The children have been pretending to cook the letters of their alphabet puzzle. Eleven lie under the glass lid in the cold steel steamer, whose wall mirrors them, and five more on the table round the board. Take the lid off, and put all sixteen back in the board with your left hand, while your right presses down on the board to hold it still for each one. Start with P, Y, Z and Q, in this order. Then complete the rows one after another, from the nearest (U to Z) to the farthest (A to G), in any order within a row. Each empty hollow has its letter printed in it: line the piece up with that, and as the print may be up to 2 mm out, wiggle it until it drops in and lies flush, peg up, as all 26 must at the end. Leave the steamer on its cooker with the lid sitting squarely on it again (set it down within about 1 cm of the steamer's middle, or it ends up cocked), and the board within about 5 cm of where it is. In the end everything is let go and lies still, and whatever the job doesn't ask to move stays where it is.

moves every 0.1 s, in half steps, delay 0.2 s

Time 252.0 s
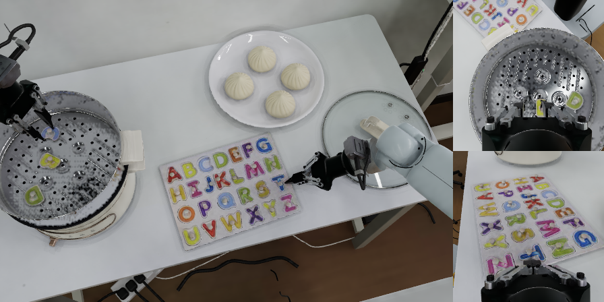C565 R533765348428569497496500600000e625671279 L403704350516598493456500410025e403611269

R503506497 L496602499
R503506497 L498578499
R503506497 L497540503
R503506497 L500524500
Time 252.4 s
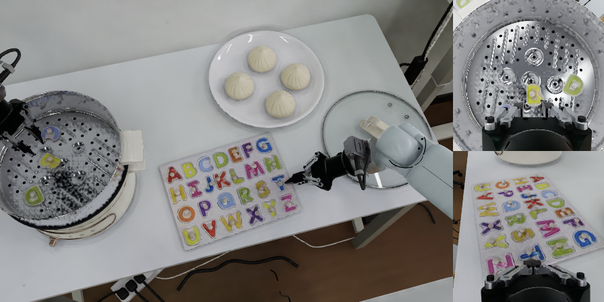C565 R533765348428569497496500600000e625671279 L395721349518598491455500411025e405622274

R503506497 L501510502
R503506497
R503506497
R503506497
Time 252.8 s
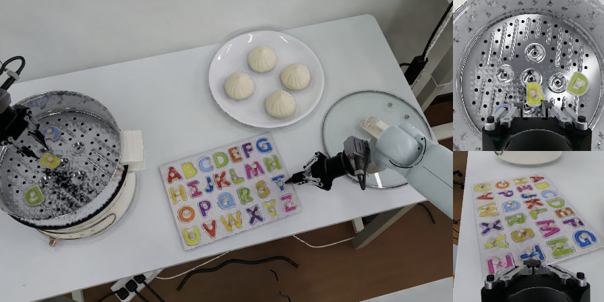C565 R533765348428569497496500600000e625671279 L395725349518598491455500411025e406625274

R503506497
R503506497
R503506497
R503506497
R503506497
R503506497
R503506497
R503506497
R503506497
R503506497 L505502495
R503506497 L510506492
R503506497 L513508489
R503506497 L513508489
R503506497 L513510491
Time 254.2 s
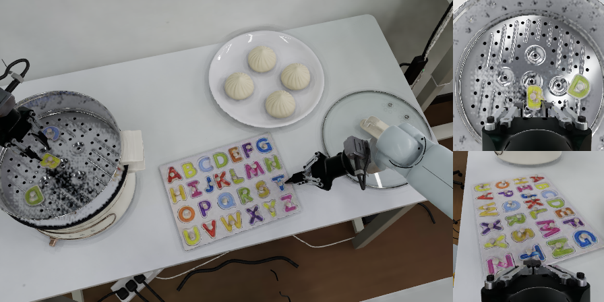C565 R533765348428569497496500600000e625671279 L396727349518598491455500411025e406625274

R503506497 L510510492
R503506497 L503510497
R503506497 L499508498
R503506497 L498506501
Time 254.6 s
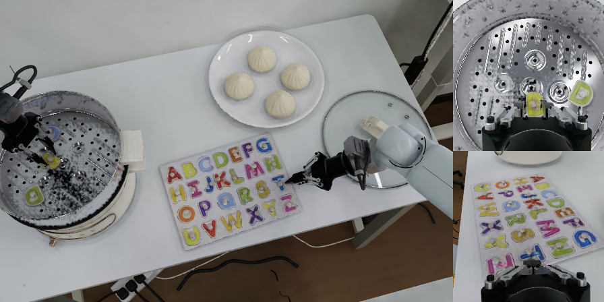C565 R533765348428569497496500600000e625671279 L399729347518598491455500411025e404624273

R503506497 L500506500
R503506497 L499504502500500500475
R503506497 L500502500500502500475
R503506497 L500500500500500500485
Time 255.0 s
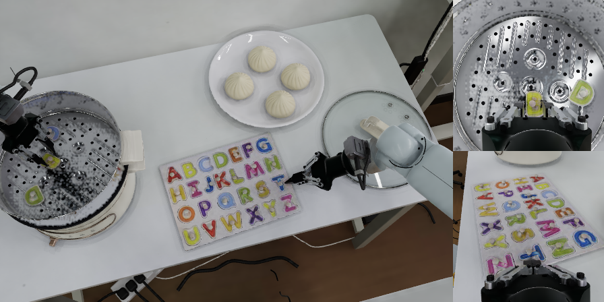C565 R533765348428569497496500600000e625671279 L399730347518598491455500411020e404625273

R503506497 L500500500500500500493
R503506497 L502500501500500500493
R503506497 L502500501500500500493
R503506497 L500486500
R503506497 L500472500
R503506497 L499434502500488500493
